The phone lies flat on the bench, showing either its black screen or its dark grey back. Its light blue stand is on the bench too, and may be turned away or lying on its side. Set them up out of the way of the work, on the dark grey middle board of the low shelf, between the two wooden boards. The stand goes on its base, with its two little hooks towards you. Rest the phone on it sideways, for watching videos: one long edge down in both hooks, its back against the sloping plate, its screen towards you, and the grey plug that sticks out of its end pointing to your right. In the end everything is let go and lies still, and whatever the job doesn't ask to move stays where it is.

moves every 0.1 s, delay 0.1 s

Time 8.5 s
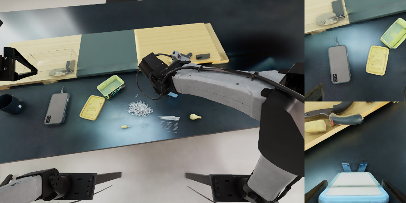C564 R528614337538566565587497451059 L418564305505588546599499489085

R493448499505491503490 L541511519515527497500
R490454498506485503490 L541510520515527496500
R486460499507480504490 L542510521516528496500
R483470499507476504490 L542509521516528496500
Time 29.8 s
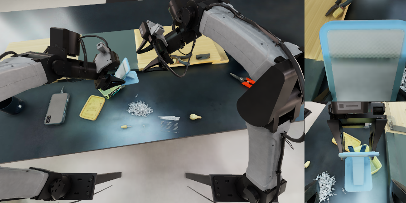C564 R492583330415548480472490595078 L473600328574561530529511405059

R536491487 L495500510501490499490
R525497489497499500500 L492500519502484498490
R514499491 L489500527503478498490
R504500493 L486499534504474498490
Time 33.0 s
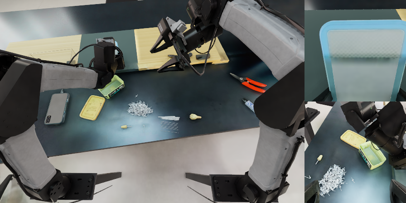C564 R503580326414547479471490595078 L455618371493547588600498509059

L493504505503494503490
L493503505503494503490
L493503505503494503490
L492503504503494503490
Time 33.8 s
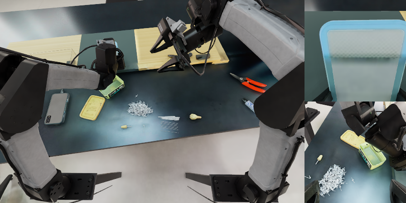C564 R503580326414547479471490595078 L454619372489544589599498513059

L497500501
L498500500
hold
hold
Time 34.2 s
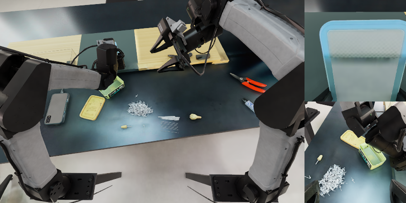C564 R503580326414547479471490595078 L453619373486543589599500515059

hold
L500500500499500500526
L500500500500500500526
L500500500499500500523
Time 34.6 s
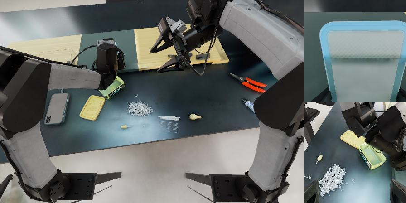C564 R503580326414547479471490595078 L453619373486543589599500515071

L500502499
L500503498
L500504498
L499504498
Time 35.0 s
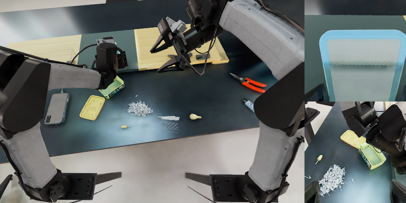C564 R503580326414547479471490595078 L454618373487542590599499515083

L499504498
L500503498
hold
hold
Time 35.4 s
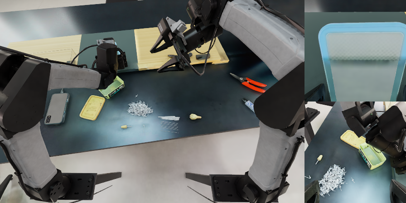C564 R503580326414547479471490595078 L453619373486544589599500515083

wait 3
L502495491
L503491481
L502486468
L500479459500500500500
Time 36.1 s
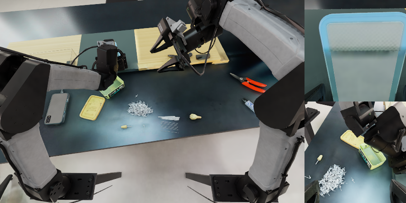C564 R503580326414547479471490595078 L454620370486545588599501515083

L499477465
L489480466499499499515
L481488464496499499515
L477494462494500500508
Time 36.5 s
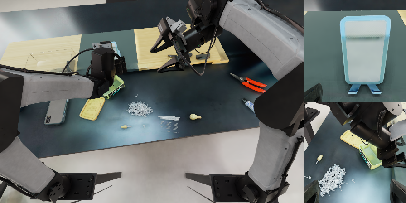C564 R503580326414547479471490595078 L453613359488545588599500514093

L475496463493501499500
L470499465492501499500
L467502464490502499500
L468503463490503499500
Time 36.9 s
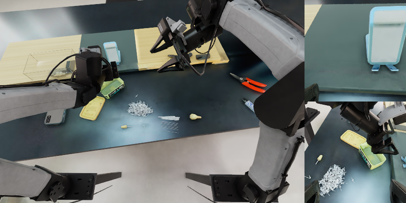C564 R503580326414547479471490595078 L445611349487550586599500515097

L470504463489504499500
L472506462489505499500
L472508461488506500500
L472510460488506500500
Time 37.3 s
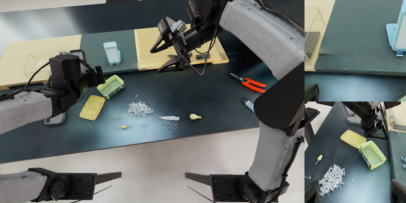C564 R503580326414547479471490595078 L433609339487556582599499516097

L473511460487506500500
L475514460487507499500
L476517460487507499500
L476520459487507499500
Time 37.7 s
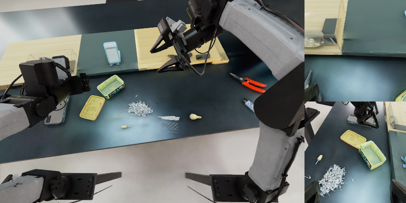C564 R503580326414547479471490595078 L421608329488563577599500516097

L478522459487508499500
L479522460488508499500
L480522460488508498500
L481521461489509498500
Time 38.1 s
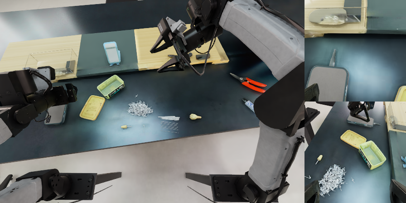C564 R503580326414547479471490595078 L410612318488570570599501516097

L484519464490509498500
L489518469491509498500
L495516474492509498500
L501513481494509498500
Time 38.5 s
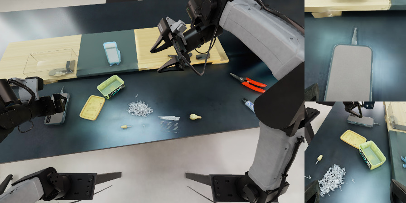C564 R503580326414547479471490595078 L400616309489576564599502515097

L502511483495508497500
L502509485496507497500
L501509486497506498500
L502507488498506498500
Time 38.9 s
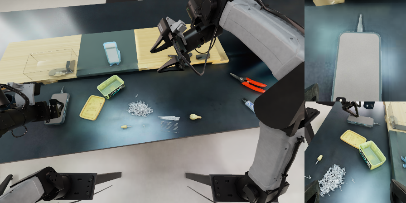C564 R503580326414547479471490595078 L398618305491579560599502512097

L502507489498505498500
L502507489498505498500
L502507490498505497500
L503507491498505497500
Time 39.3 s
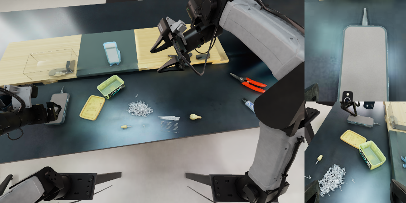C564 R503580326414547479471490595078 L395618302492580559599502511097

L505506493498504497500
L507505495499504497500
L508504497499504498500
L507504497500503498500
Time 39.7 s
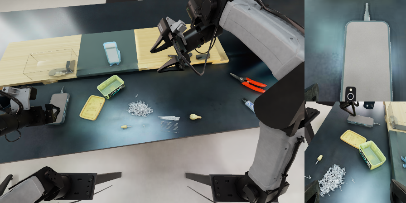C564 R503580326414547479471490595078 L395619301493581558599502510097

L507504497500503498500
L507504497500503498500
L506504497500503498500
L505503498
L503501499
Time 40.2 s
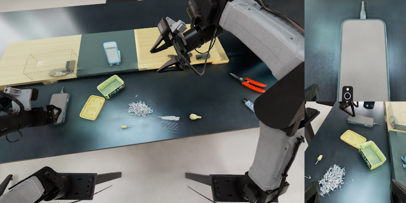C564 R503580326414547479471490595078 L396620300495581558600501508097

hold
hold
hold
hold
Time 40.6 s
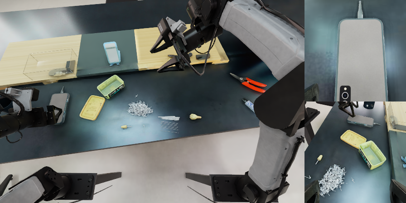C564 R503580326414547479471490595078 L397620300496581558600500507097

hold
L499509506
L498516511
L498516512
L496514514
L495509517503498502500
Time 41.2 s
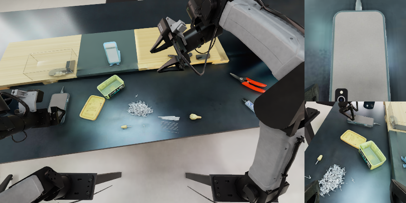C564 R503580326414547479471490595078 L397625301498583556600498506097

L494510517502498502500
L494510515502498502500
L493507513502497503500
L494504511502497503500
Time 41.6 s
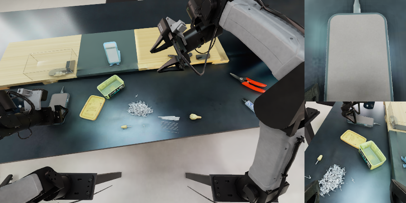C564 R503580326414547479471490595078 L397629305499582557600498505097

L494505510502497503500
L494506509501497502500
L495508509500497502500
L495507509500498502500
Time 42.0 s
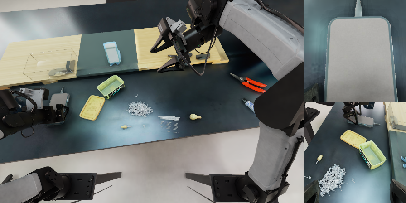C564 R503580326414547479471490595078 L396630306498582558600499506097

L495504508501498502500
L495501506501498502500
L495499505501497502500
L495500504501497502500
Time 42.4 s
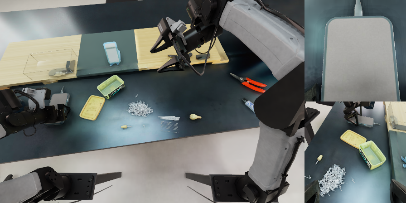C564 R503580326414547479471490595078 L396632307498582557600499505097

L496500504501497502500
L496500503
L498501502
hold
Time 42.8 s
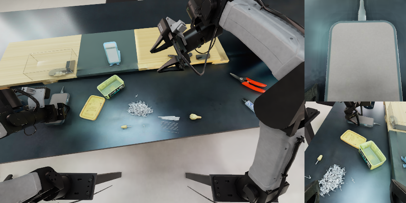C564 R503580326414547479471490595078 L395631308495581558600500507097

hold
hold
hold
L501501499500501500460
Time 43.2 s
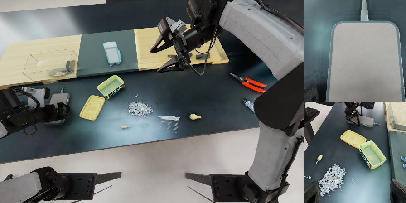C564 R503580326414547479471490595078 L395632308495581558600501508097

L501500499500501500460
L501500499500501500460
L500500499499500500460
L500501499499500500460
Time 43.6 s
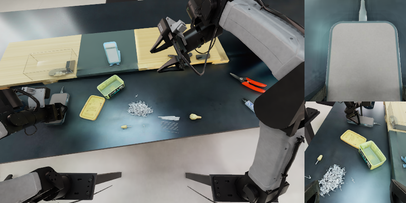C564 R503580326414547479471490595078 L395632308495581558600500508077

L500500499499500500460
hold
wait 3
R501499503504500503520 L500490498
R502498507508501506520 L500480497
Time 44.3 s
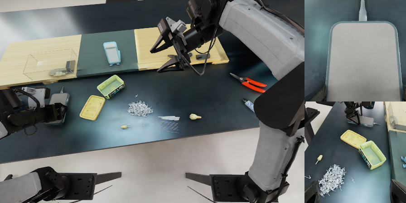C564 R503580326414547479471491595082 L395632308495581558600500508077

R502495510513501510511 L500466495
R503484514520502514500 L500453498
R502472513520502514500 L497455504505501501490
R502465514522501516500 L502453508504501499490
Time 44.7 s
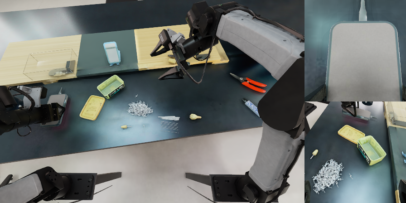C564 R504587328413546482473485595097 L397625305496584554600499509077

R500465515522501517500 L508455507501501496490
R501471512519501515500 L510456507501501495490
R502473513519501515500 L515452511502501493490
R502470514520501515500 L521452511501500490490
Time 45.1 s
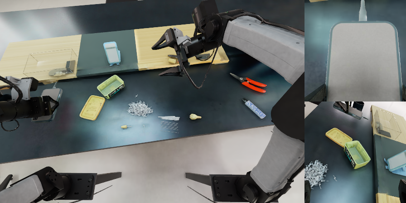C564 R504585332408538491477466591097 L398613306498585552600497508077

R502469513520501515500 L526451513500500487490
R502468509516501512500 L520463511501499489490
R502467509517501512500 L522466510500499488490
R502468509517501512500 L525467509498499487490
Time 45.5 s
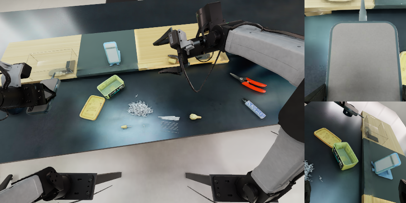C564 R504585335405531496482456588097 L403602308504586550599491508077

R503469509518501513500 L529458512498500485490
R503470507515500511500 L522462513501499488490
R503469508516500511500 L524465512500499486490
R503468508518500512500 L529468510497499484490
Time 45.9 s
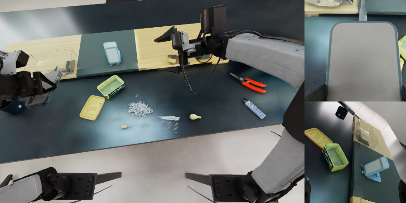C564 R505583338403523501488445583097 L410592311513588546598481510077

R504470507518500512500 L533466513497499483490
R505470508519501512500 L538464515497499481490
R505467510520501513500 L542466515496499479490
R505469509519501512500 L538472512496499480490
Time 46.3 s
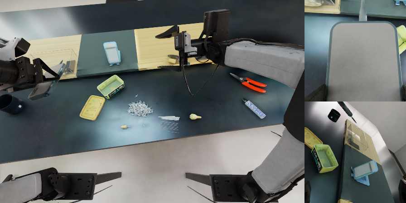C564 R505583340401515504493436577097 L417585314523589540595470511077

R504472509518501512500 L540473512495498479490
R504477510518501511500 L542472512494498477490
R504483509515501510500 L539472513496498479490
R505486510515502510500 L542472514496499478490
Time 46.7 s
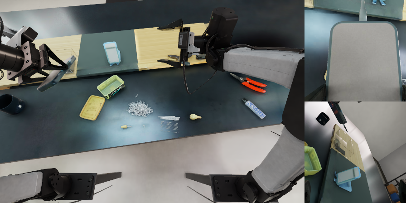C564 R506578343400505506501425566097 L428580318536587533589457515077

R506485510516502511500 L544471513495499477490
R506485509515502510500 L540472512495499478490
R506485508514502509500 L542470513495499477490
R506483507514502509500 L543469512494499476490
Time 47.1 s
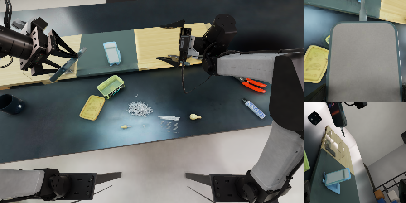C564 R506578345400496507507419558097 L438575322549582528581445519077

R506481506513502508500 L541470511495499478490
R505482506511502507500 L543469512494499476490
R505481505508503505500 L544467511493499475490
R504482504507503504500 L540468511494499477490
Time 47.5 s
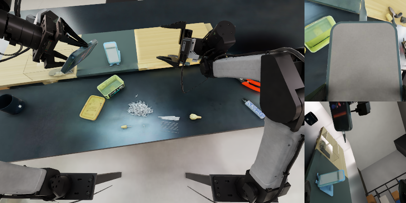C564 R507578346401491506511416552097 L449570326561576523571435525077

R504484504505503503500 L543467511494500476490
R504485505504503503500 L544466512493500474490
R504486505503503503500 L540467511495500476490
R503487505503503502500 L543471513495500474490
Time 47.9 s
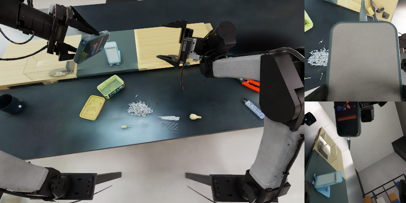C564 R507576346401489506512414550097 L460566330573566518560426532077

R502490504502502502500 L545473515495499473490
R501494503 L549481518495499471490
R500495501 L548491518495499471490
L535491515497500477490
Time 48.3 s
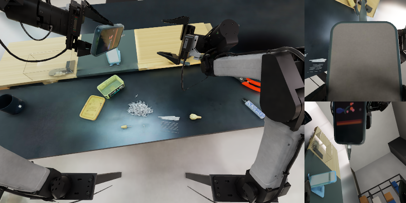C564 R507574347401487507515413548097 L472565333583554515544420541077

L529484514501501479490
L526475514504502479490
L526481511503503480490
L525484506502504482490
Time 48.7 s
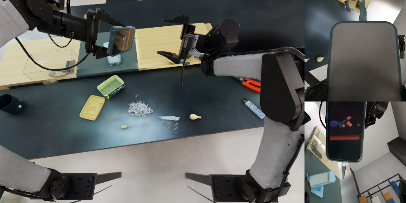C564 R507573347401487508515413548097 L480569337589543515531418548077

L519481504504505485490
L516480504504505486490
L514481504504505487490
L514485503503506488490
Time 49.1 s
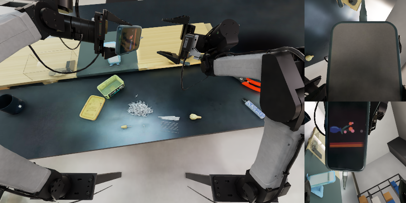C564 R507573347401487508515413548097 L484569339592536515524417550077

L515488501503506489490
L514489501503506489490
L513489500503506489490
L511487500504506490490
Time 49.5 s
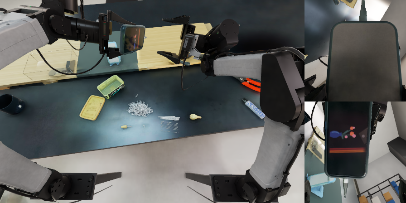C564 R507573347401487508515413548097 L487570340594532514520417552077

L508485499504506491490
L506484498505506492490
L505484497505506493490
L505486497505506494490
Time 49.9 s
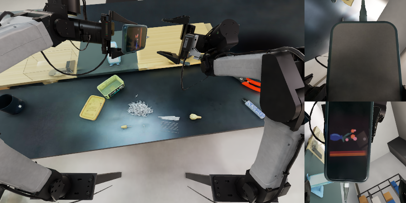C564 R507573347401487508515413548097 L488570341595529514518417553077

L505486497505506494490
L504487497505505495490
L503489498504504496490
L502491499503502497490
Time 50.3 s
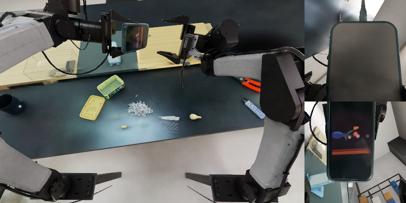C564 R507574347401487508515414548097 L489568340596525511517415550077

L501494499
L501496500
hold
hold
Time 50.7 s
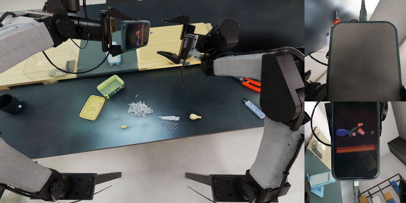C564 R507574347401487508515414548097 L490567340597523510515414548077

hold
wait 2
R491498501
R482497502500501499500
R483496502
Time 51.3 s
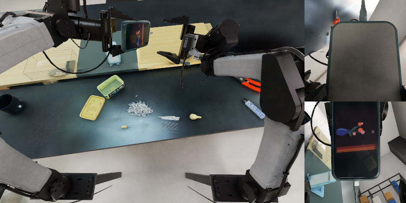C564 R507574348401487508515414549097 L490566340597523510515414549077

R479495502
R479493501
R480491502503501500500
R483492502503501500500
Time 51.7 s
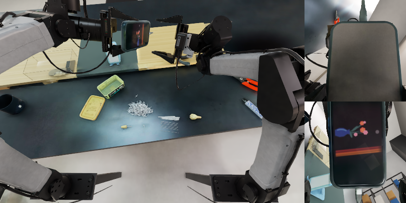C564 R502574348401489508514414550097 L490566340597523510515414549077

R485494502
R490496502
R490497502
R489498501
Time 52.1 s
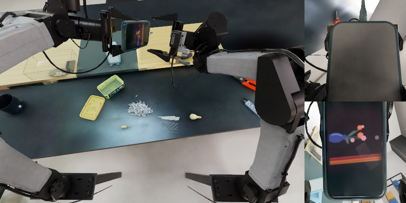C564 R498572349401489509514414549097 L490567340597523510515414549077

R487497501
R486498500
R489500501
R493502501
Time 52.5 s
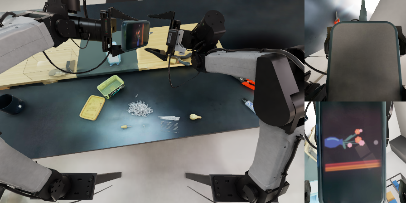C564 R496571349401489508514414549097 L490567340597523510515414549077

R495502502
R496503501
R496503501
R496502501
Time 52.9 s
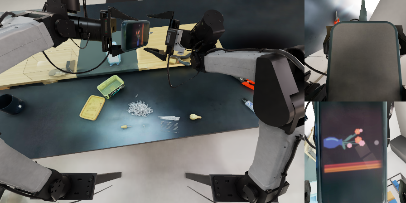C564 R496571349401489509514414549097 L490566340597523510515414548077

R496502501
R496503501
R498505501
R499506501
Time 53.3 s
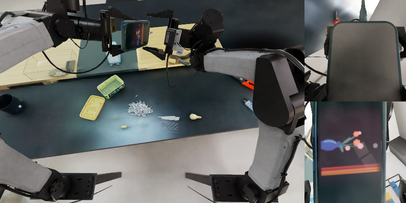C564 R495570349401488509514413547097 L490566340597523510515414548077

R500505501
R500503501
R501501500
hold
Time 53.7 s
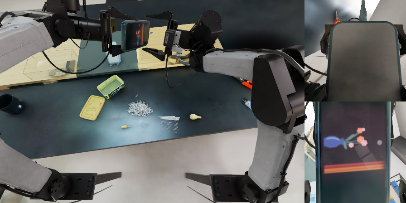C564 R494571349401489509514413547097 L490566340597523510515414549077

R500500500500500500460
R500500500500500500460
R500500500500500500460
R501500500500501500460
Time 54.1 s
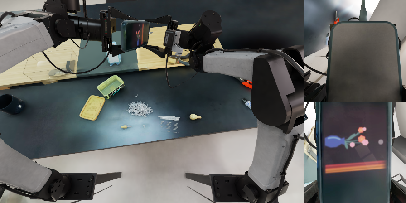C564 R494572349401489508514413548077 L490566340597523510515414548077

R501500500500501500460
R501500500500501500460
hold
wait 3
L500501500500500500520
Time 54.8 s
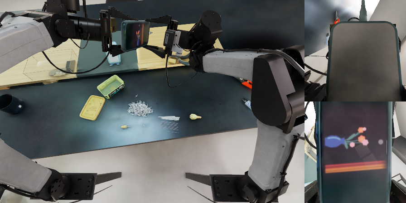C564 R494572349401489509514413548077 L490566340597523510515414548077

L500500500500500500520
L500500500500500500518
R500493500
R500490499 L500503502
